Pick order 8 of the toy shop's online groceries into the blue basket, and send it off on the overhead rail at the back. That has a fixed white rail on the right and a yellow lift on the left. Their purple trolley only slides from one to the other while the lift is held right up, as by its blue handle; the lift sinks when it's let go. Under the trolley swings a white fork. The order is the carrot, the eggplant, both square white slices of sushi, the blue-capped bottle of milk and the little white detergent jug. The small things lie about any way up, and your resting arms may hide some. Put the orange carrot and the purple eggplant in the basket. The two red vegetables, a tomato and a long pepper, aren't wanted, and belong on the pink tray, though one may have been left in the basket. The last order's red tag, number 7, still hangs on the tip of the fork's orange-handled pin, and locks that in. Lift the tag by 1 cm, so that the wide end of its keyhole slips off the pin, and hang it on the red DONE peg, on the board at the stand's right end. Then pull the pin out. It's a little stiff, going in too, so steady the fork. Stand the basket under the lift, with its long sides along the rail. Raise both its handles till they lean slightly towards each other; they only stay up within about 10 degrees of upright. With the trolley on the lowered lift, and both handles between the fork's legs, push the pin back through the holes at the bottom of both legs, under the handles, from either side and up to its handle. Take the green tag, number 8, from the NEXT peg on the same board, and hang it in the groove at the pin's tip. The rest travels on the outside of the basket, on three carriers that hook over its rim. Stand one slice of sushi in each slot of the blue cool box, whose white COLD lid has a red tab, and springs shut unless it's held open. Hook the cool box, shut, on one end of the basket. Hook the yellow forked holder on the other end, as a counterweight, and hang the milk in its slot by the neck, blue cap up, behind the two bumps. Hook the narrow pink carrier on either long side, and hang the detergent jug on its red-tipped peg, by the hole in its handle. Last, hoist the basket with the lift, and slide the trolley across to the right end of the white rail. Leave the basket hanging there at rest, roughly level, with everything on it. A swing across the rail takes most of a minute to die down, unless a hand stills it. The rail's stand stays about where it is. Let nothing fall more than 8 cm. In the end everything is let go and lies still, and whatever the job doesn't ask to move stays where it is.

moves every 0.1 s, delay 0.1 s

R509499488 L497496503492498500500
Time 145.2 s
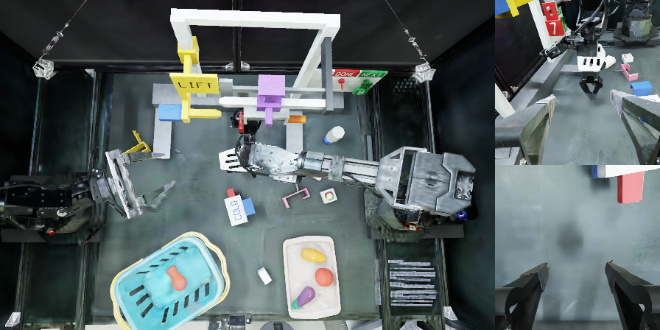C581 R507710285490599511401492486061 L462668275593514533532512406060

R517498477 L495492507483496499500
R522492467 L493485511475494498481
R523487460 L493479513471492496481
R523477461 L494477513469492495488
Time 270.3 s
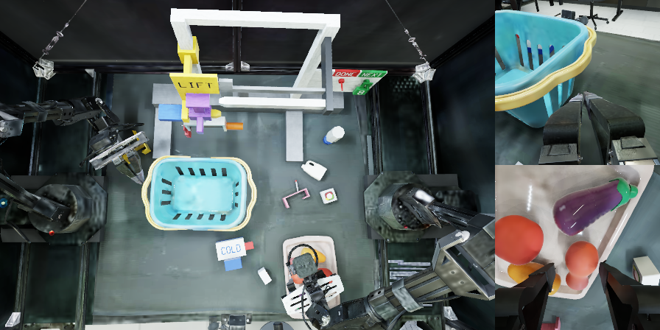C581 R547710207491597523410502456051 L438698271550521416414500449000

R513492519494474497508
R514494520493474496500
R515494519493473496500
R514495518493474496500
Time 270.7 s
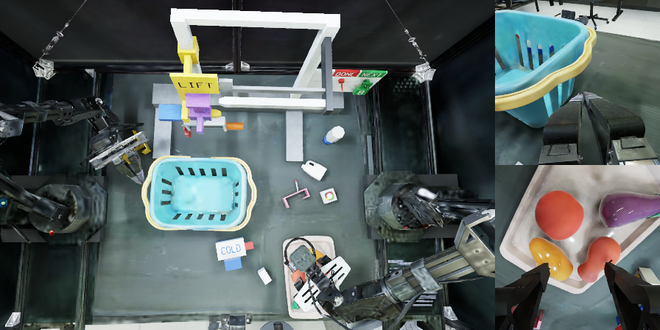C581 R553708213491599513431503427059 L438698271550521416414500449000

R512495516494479497500
R509496513495483498500
R506498508497491499500
R502498504498497500500
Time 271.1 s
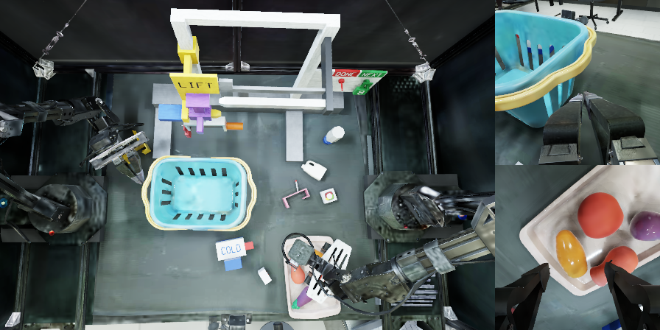C581 R556707218493600506450501413059 L438698271550521416414500449000

hold
hold
hold
hold
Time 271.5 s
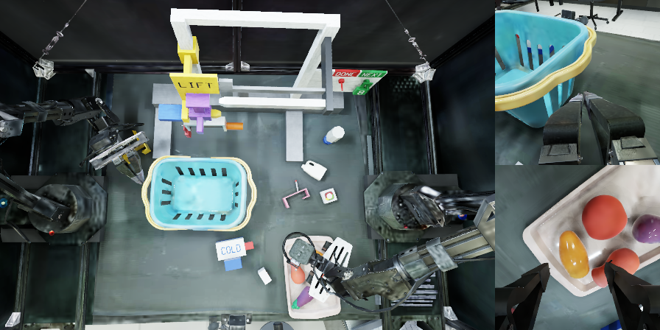C581 R557707218493600505450501413059 L438698271550521416414500449000

hold
hold
hold
hold
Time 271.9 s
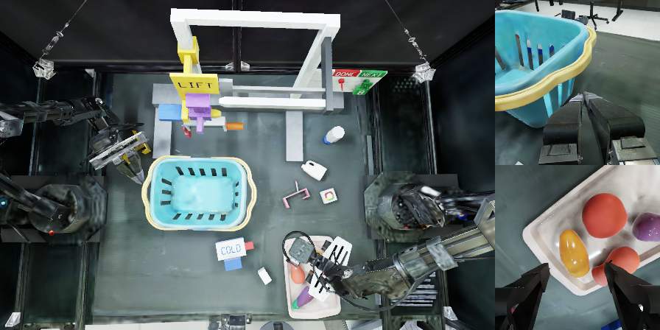C581 R556706218492600504450500413059 L438698271550521416414500449000

R499511501
R499519501
R498521502
R499520502
R500518502
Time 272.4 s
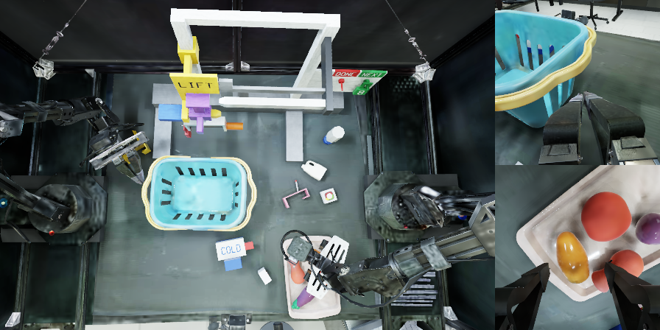C581 R556712218492600504450499413059 L438698271550521416414500449000

R500516502
R500514502
R501512502
R500511502
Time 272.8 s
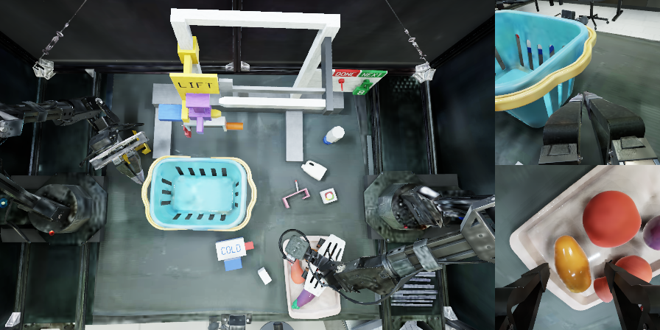C581 R555716219492600503451499413059 L438698271550521416414500449000

R501511502
R501511501
R501509502
R501506501
